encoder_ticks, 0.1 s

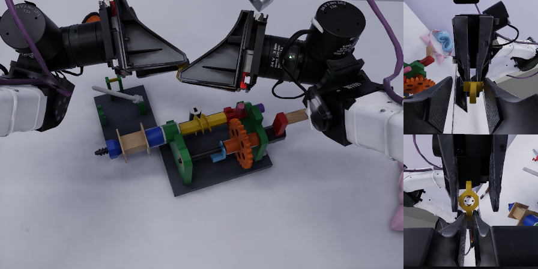R joints 21 100 59 41 -59 60, 339 1 257, 17 99 0, 49 -9 -87, 6. L joints -18 112 62 71 65 -81, 362 17 260, 11 -98 15, -49 8 87, 42. Camera 3 12 706, 47 -5 -88, -1 -100 5
2286,3191,2722,2517,1377,2734,6,1848,3324,2754,2858,2787,1125,42

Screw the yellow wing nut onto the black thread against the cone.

2286,3191,2722,2517,1377,2734,0,1847,3303,2743,2851,2781,1138,42
